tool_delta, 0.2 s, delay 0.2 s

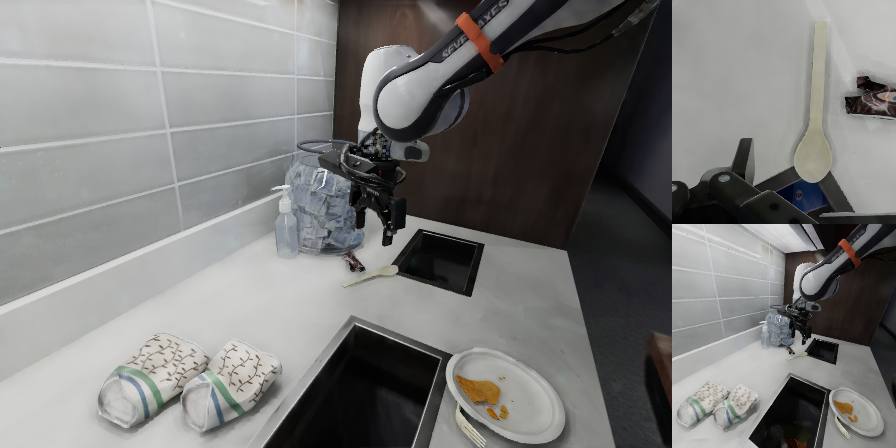R 90 292 608, 1 100 0, -52 0 85, 88. Camera 399, 2 40 92, 100 -5 0

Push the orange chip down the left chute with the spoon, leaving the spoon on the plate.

R498501535500500500456
